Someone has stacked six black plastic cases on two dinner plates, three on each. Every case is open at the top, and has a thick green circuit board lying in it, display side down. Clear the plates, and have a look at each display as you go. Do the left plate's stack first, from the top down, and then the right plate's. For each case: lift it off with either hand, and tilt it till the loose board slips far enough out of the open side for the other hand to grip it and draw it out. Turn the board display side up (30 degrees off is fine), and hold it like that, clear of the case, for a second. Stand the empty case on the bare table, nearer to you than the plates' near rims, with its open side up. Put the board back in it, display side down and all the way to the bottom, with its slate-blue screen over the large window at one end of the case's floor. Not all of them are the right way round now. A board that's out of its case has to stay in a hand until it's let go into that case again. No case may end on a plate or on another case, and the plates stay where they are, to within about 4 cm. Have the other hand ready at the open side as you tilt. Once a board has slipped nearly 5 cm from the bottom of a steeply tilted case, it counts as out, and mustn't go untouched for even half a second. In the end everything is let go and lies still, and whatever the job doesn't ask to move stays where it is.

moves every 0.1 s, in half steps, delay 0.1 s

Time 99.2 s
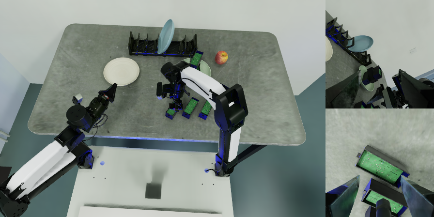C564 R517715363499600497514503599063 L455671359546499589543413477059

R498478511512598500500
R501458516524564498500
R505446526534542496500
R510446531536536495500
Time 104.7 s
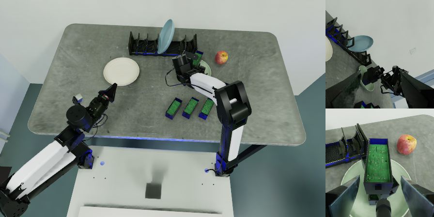C564 R544702414538552576590497456063 L455671359546499589543413477059

R499508514
R499508514
R496506511
R495502507
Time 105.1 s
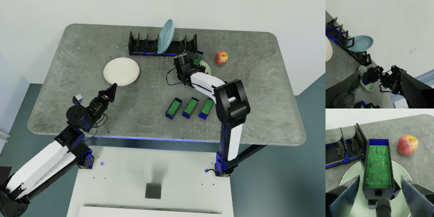C564 R545704416538552576590497456063 L455671359546499589543413477059

R494500503
R493500503
R493500503
R494500503
R494500501
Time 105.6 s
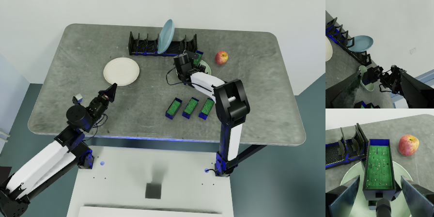C564 R545704417538552577590498457063 L455671359546499589543413477059

hold
hold
hold
R500500500500502500460
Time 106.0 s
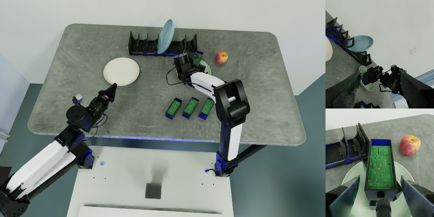C564 R544704417537552577591498458063 L455671359546499589543413477059

R500500500500502500460
R502502500500502500460
R502502500500502498460
R502502500500502498460
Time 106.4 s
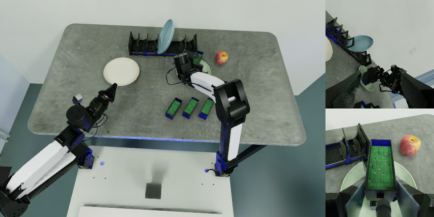C564 R544704417537552577591498458040 L455671359546499589543413477059

R502502500500500500460
R502472498
R500444498
R498436498503486493490
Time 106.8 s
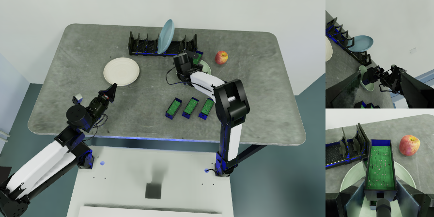C564 R544703417537553576591497458040 L455671359546499589543413477059

R494440501508472486490
R487454494508464480490
R482458491510462476490
R475454486514462477490
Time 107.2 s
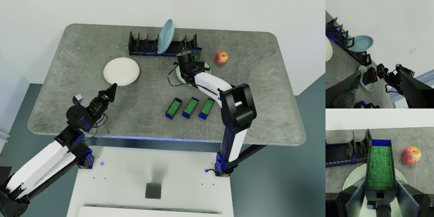C564 R543696415530551581595491470040 L455671359546499589543413477059

R469450486516462477490
R464452480518462476490
R461452477520462476490
R458452471522464476490
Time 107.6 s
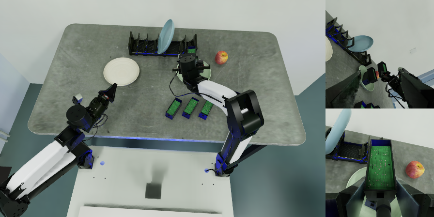C564 R538691410516542589597475495040 L455671359546499589543413477059

R456450470524466475490
R453452468526468475490
R455452466526468475490
R455452464528470474490
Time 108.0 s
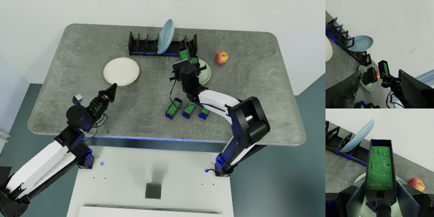C564 R530687403502532595590458512040 L455671359546499589543413477059

R452450462530470474490
R452450462532472474490 L526502507
R454450462534474473490 L554506514499502496500
R457450463534476475490 L565502520501500494500
